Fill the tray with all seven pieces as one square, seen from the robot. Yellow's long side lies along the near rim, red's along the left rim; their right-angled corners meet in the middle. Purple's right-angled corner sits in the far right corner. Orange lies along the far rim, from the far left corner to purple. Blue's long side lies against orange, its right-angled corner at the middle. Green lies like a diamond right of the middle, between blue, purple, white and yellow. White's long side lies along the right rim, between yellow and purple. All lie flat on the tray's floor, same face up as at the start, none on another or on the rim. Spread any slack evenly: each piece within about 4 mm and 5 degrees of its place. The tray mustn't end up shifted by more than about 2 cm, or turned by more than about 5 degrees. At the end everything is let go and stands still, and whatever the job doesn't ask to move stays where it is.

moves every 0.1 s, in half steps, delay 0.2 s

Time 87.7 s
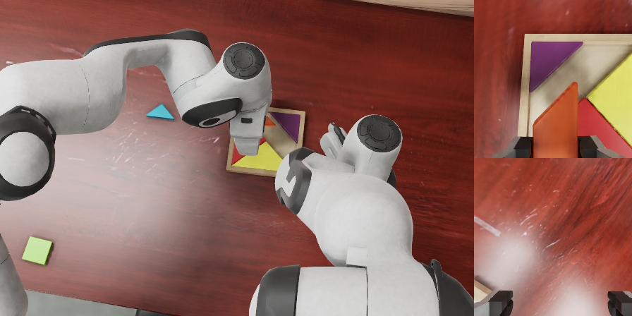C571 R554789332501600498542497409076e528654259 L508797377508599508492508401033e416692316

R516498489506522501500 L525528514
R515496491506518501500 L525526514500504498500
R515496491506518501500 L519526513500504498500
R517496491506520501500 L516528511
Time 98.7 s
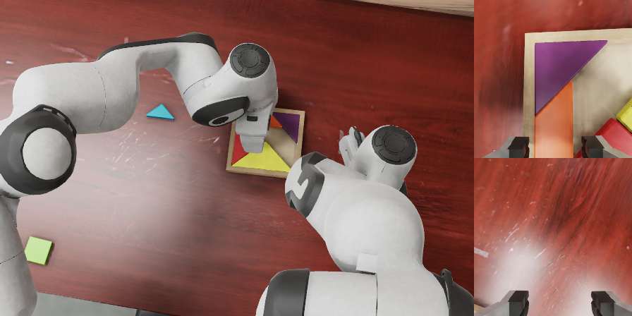C571 R558789329500600500524500403050e530653258 L511805381510599507489508401041e419700319

R493502503 L428472450501472504500
R485502509 L424476443500472502500
R480504514 L419478438500470500500
R470504524 L415480435502468500500
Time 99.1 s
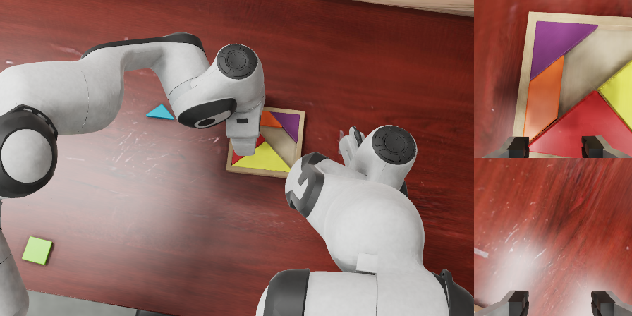C571 R558789329500600500524500403050e530653258 L503802377507600506501506400041e414693316

R463508531 L410482433502466500500e465416445
R458510536 L408482434502466500500e471416442
R449514544 L408484432502468500500
R442518551 L406484434502468502500
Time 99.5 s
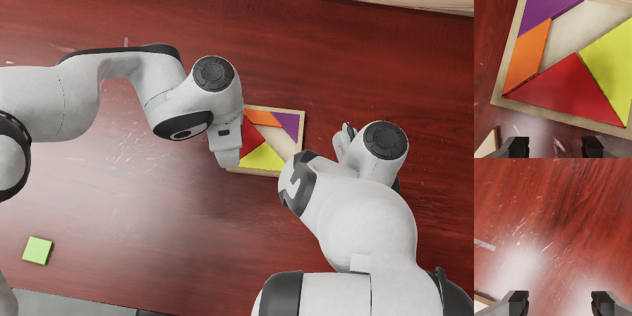C571 R554788332500600500524500403050e528653258 L491800370506600506514505401041e408685311

R437520556 L406486434502466502500
R434520559 L409486436502466502500
R432522561 L409486436502466502500
R432522561 L409488438502466502500
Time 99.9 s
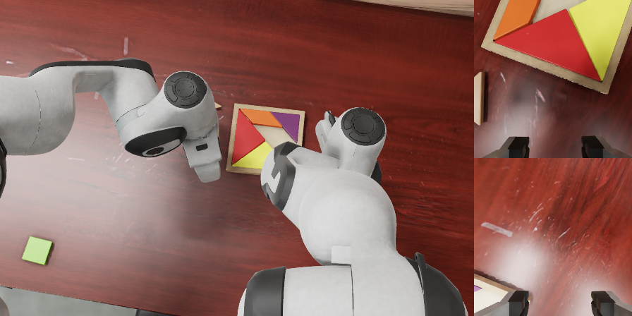C571 R546789338501600500525500403050e525655260 L478799361504600505527504404041e403677304

R432520561 L409488438502466500500
R430520564 L411488437504466499500
R430520564 L411488437504466499500e512434431
R429520564 L411488437504466499500e518436432
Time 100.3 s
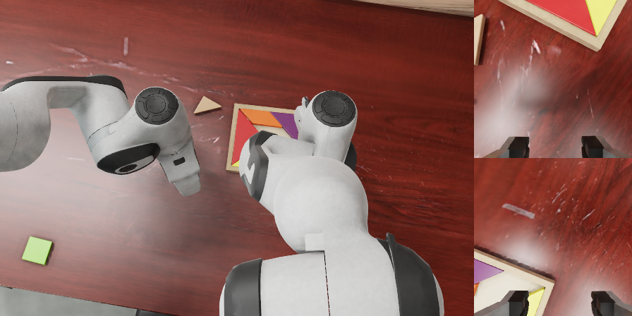C571 R536790346502600500525500403050e520658265 L465799353503600504540503409041e400670296

R429522564 L411488437502466502500
R429522564 L413486439502466502500
R429522564499504504500 L413486439504468501500
R429522564499504504500 L414488441504468501500
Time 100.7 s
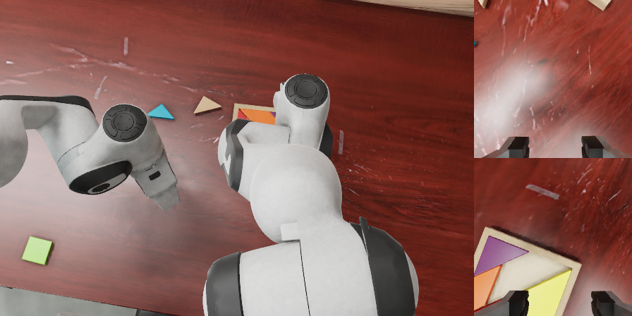C571 R526791354502600500525499403050e516662268 L452799345502600503553502415041e399663289

R429522564499504504500 L413490439504466499500
R427522565501504504500 L416490440504466499500
R427522566501504506500 L416490440504466499500
R425522565501504506500 L418490440502466500500
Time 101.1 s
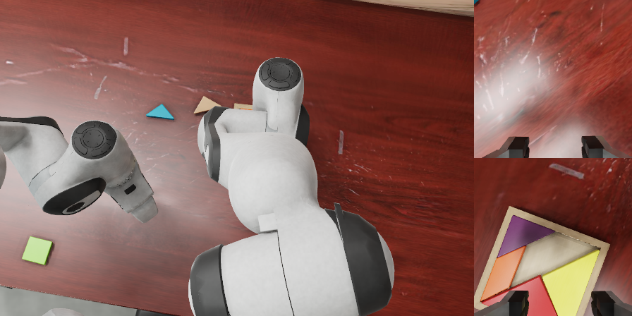C571 R516792362502600500525499403050e512666272 L439799337501600503564502423041e399658281

R425522567499504506500 L418490440502466500500
R425522567499502506500 L418490442504468499500
R425522567 L418492442504468499500
R427524566 L416492442504470499500
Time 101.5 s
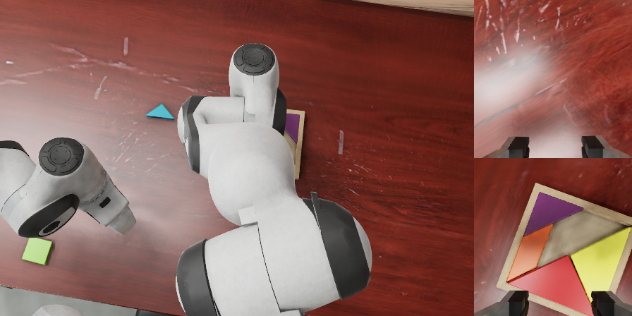C571 R506794370502600500524499403050e507672276 L427799329500600501575501433041e398655274

R429524564499504504500 L418494442504470499500
R432524561499504504500 L421494446504472499500
R436524561499504504500 L423494447504470499500
R440522558501502506500 L430494452504472499500
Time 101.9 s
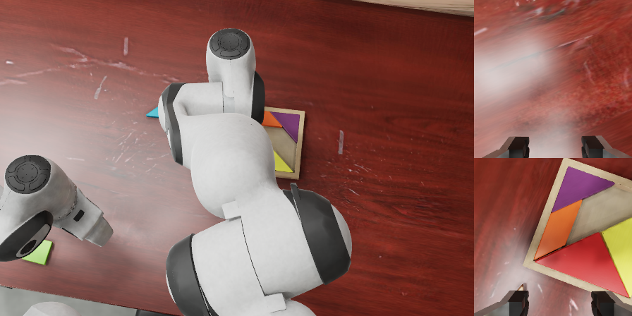C571 R496795378502600500524499403050e504678280 L414799320500600500584500446041e398652268

R449522552501502506500 L439494458504474499500
R455520545499502506500 L449496465504476499500
R462520538499502506500 L460496471506478499500
R469518532499502506500 L469496477506480499500
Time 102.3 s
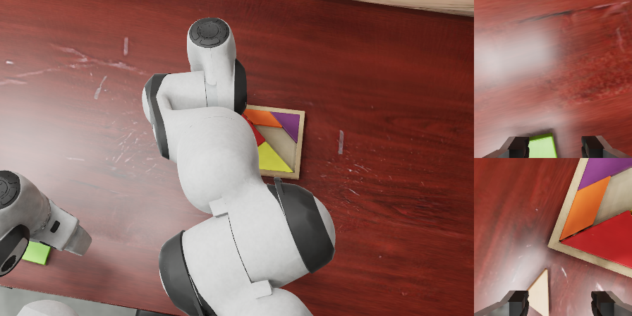C571 R488797384503600500524499403050e501685283 L403800313500600498591500459041e397651265

R473516529499502506500 L476494482506482499500
R480512524499502506500 L483494487506486501500
R482512522499502506500 L488494488506486501500
R483512519499502506500 L488494490506486501500
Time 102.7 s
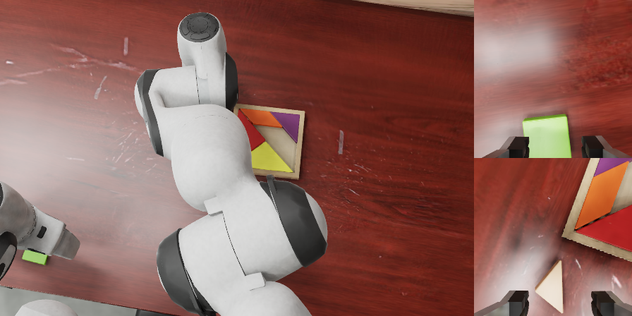C571 R484799388503600500524499403050e499690285 L398801310500600498594499467041e396651263

R483514517499502506500 L490494490506488501500
R483516517499502506500 L490496490506488501500
R487514517499502506500 L492494491506490501500
R490512514499502506500 L497494494506492499500
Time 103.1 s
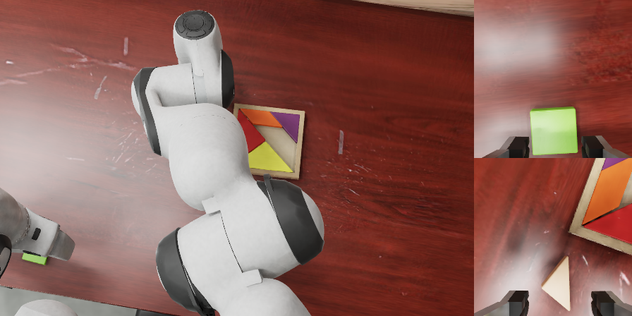C571 R482800389503600500524499403050e499692286 L395801308500600497596499472041e395651262

R492508512499502506500 L502494500508494499500
R494506509499502508500 L504492499508496499500
R496504509499502508500 L506494501506496499500
R496504509499504508500 L506494499506496499500
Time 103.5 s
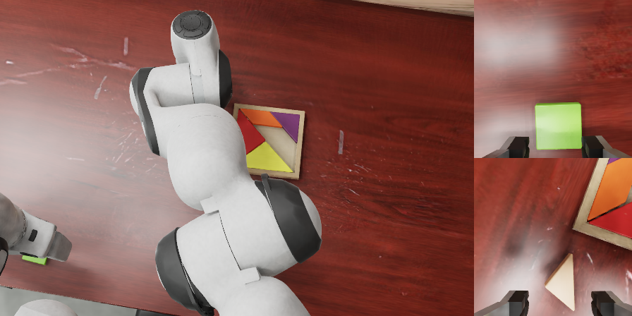C571 R481801390503600500524499403050e498694287 L394801307500600497597499474041e395651262

R496504509499504506500 L504494499506496501500
R497504507499502506500 L502494498
R499504504 L500496498
hold
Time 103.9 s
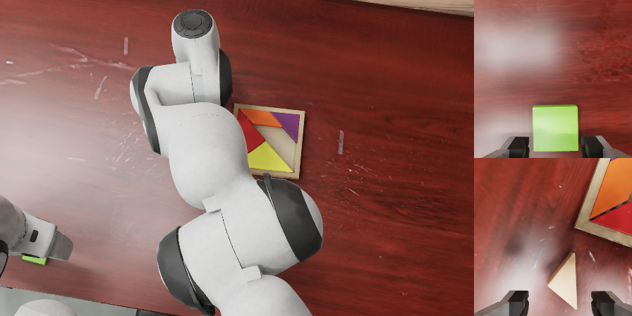C571 R481801391502600500523499403050e499694287 L395801308501600500597499475041e395651262

hold
hold
hold
hold
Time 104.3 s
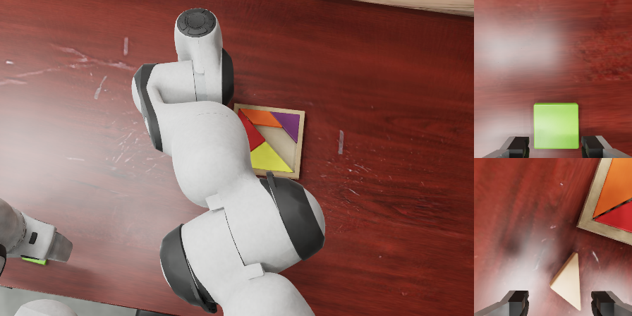C571 R481802391500600499521499402050e500695288 L394801307501600501597500476041e395651261

hold
hold
hold
hold
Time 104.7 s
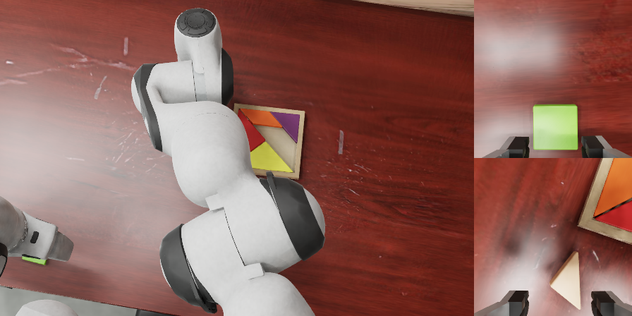C571 R481802391500600499522499403050e500695288 L395800308500600501597500476041e396651262

R502500498506500501494 L498510498498500498525
R501504496511498502494 L500518498498500500525
R503506493517498503500 L500528500498500498513
R504508489519498503506 L501536504
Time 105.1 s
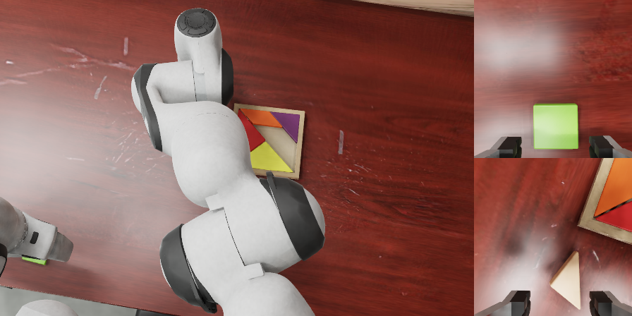C571 R481802392500600500523500403043e500695288 L394800307500600501597500476060e396651262

R503508483519498505500 L500542512
R502504477519496505500 L501546514499500494500
R500504478519496505500 L501548516499500492500
R502506477519496505500 L501546516499500492500
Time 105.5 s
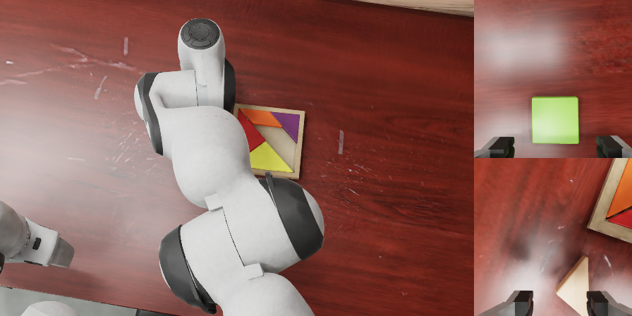C571 R481805393498600508524508403043e499695288 L394802305497600501597503475064e394652263

R500502478515498503500 L501540516497500494500
R502502479515498503500 L501534514497500494500
R501502482515498503500 L500532512
R501498482513498504500 L498528511
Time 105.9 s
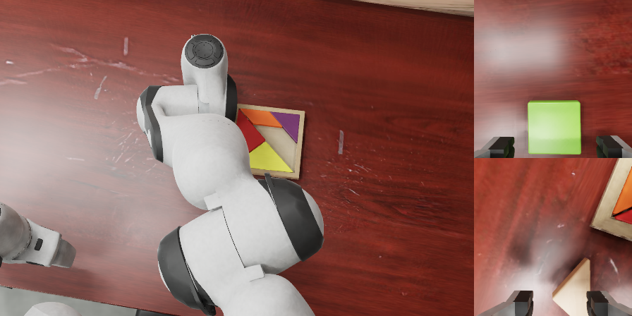C571 R481807392496599516525516405043e499694287 L395805306498600501597502475064e390655266

R501498484509498502500 L498528511
R501498486507500503500 L498528511
R502498487 L498526511
R502500487 L500526510
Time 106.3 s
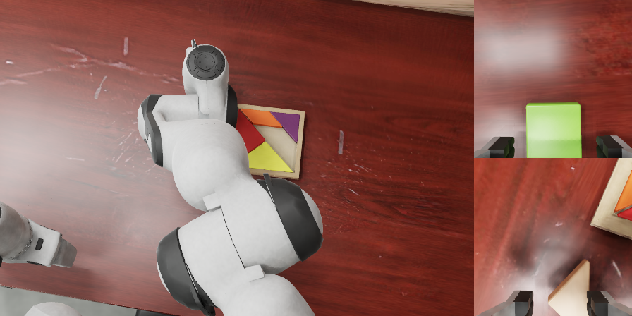C571 R481809391495598520526521406043e499694287 L395806306499600501597501475064e388656267

R502502487 L500526510
R502502487 L498526509
R502502487 L499524508
R502502487 L503520506
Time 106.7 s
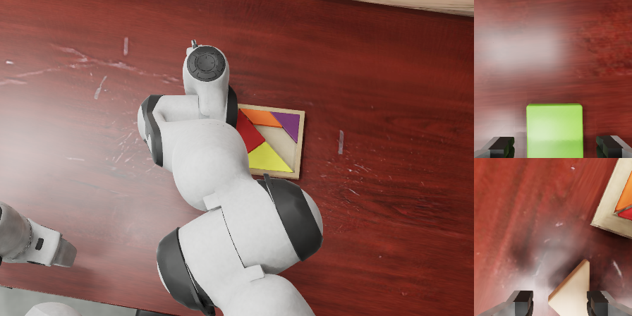C571 R481809392495598521526522406043e499694287 L394807306499600501597502475064e387657267

R502502487 L505514503
R502504487 L504506499
R502504487
R502504489 L500494498
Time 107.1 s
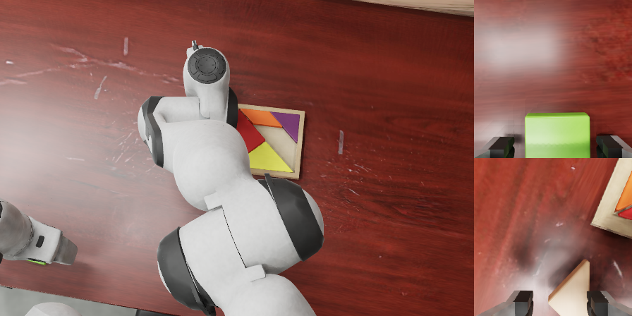C571 R481809391494597523526523406043e499693287 L394810307501600500597499475064e384659269

R501504492 L498492498
R499502496 L498492498
L498492498
R499492506 L498492498
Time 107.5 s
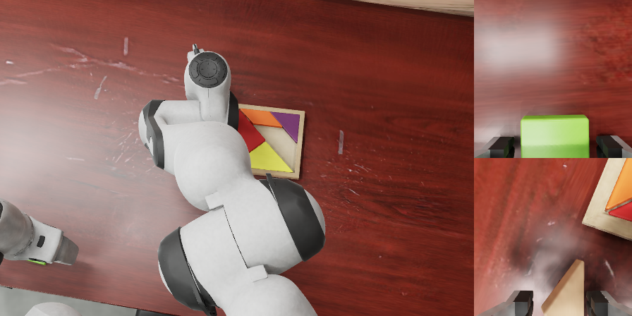C571 R481810389494597522526523406043e499693287 L395810307501600499597499475064e383660270

R499492506 L498492498
R499492506 L498492498
R499494506 L498492498
R499494506 L499492496
